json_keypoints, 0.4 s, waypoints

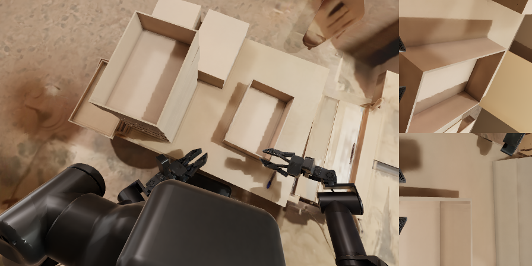R 324 -215 112, 4 85 -52, 100 -4 0, 34. L 224 42 131, 82 -45 -35, -23 -82 52, 34. Camera 157 29 951, 18 7 -98, 39 -92 0
{"right": {"points": [319.6, -317.5, 174.6, 297.3, -213.8, 112.4, 351.0, -216.2, 112.3]}, "left": {"points": [125.8, 95.8, 173.0, 218.2, 19.4, 145.3, 230.7, 64.0, 117.1]}}

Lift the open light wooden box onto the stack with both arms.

{"right": {"points": [319.7, -317.5, 174.6, 297.1, -213.8, 112.4, 351.0, -216.1, 112.4]}, "left": {"points": [186.3, 38.1, 245.9, 284.1, -36.4, 239.6, 302.8, 9.9, 218.0]}}
